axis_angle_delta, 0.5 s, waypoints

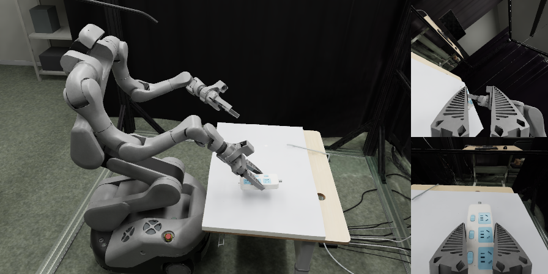R 568 -191 79, 71 2 -70, 2 -100 -2, 81. L 439 96 257, 61 -79 1, -49 -37 79, 68. Base. Camera 401 -1326 1075, -5 82 -56, 100 7 0

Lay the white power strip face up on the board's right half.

right position: 1.0 -1.6 -4.0; rotation: -0.19 0.71 -0.68 5.5; gripper: 4.0
left position: 0.0 -0.1 0.1; rotation: 0.09 -0.88 -0.47 0.1; gripper: 7.0
base: 0.0 0.0 0.0
